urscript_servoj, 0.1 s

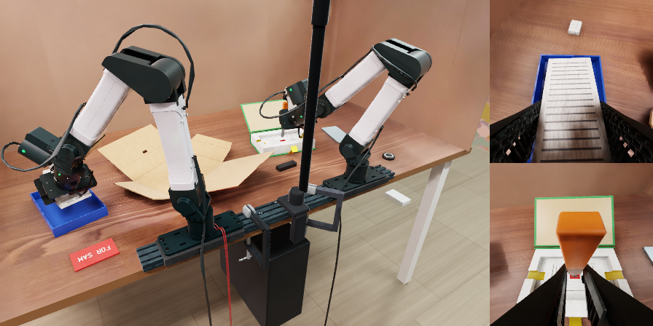R joints 22 66 18 15 26 17, 316 -207 103, 86 -14 -50, -17 -98 -2, 19. L joints 53 95 46 -5 26 31, 283 517 62, 66 16 -73, 25 -97 1, 77. Camera -592 453 565, 76 -42 -49, -48 -88 0
servoj([0.3788, 1.1601, 0.3129, 0.2672, 0.4571, 0.3041]) # right
rq_move(201) # right
servoj([0.9279, 1.6657, 0.8083, -0.0866, 0.4522, 0.5490]) # left
rq_move(33) # left

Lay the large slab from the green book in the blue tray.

servoj([0.3822, 1.1629, 0.2995, 0.2610, 0.4657, 0.2968]) # right
rq_move(255) # right
servoj([0.9260, 1.7095, 0.7948, -0.0354, 0.4478, 0.5631]) # left
rq_move(154) # left
